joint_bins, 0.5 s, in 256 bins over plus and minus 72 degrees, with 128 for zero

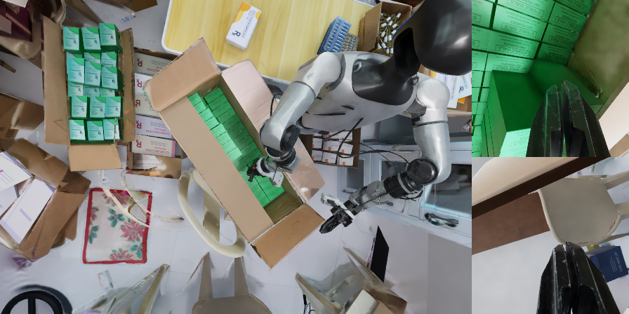R joints 83 -28 37 22 -35 -1 41, -436 -67 161, -80 52 -30, 15 -32 -94, 0. L joints 85 41 -53 -6 93 48 -24, -297 195 59, -36 28 -89, -84 31 45, 0. Camera -254 374 848, 1 -15 -99, 19 -97 15

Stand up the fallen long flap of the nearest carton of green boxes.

128 128 128 128 128 128 128 0 111 121 129 141 126 120 101 0
